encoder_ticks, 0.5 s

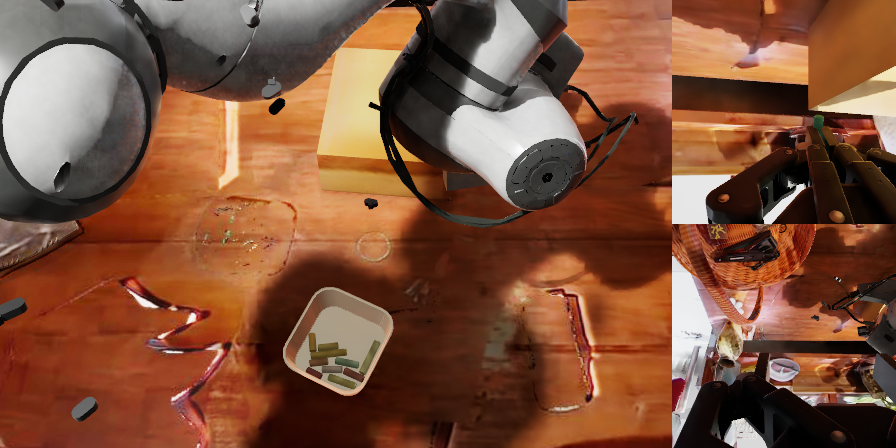R joints -3 -63 -7 -160 -2 126 -9, 349 -331 418, 50 2 -87, -2 100 1, 89. L joints -3 44 -38 -107 119 124 -130, 660 -74 113, 85 14 -50, -15 99 1, 7. Camera 7 -8 857, 48 9 -87, 4 -100 -8
2009,1326,1968,232,2028,3478,1941,89,2008,2547,1621,831,3399,3453,565,7

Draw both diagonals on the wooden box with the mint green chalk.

2009,1326,1968,232,2028,3478,1941,89,2006,2555,1629,818,3418,3447,539,0
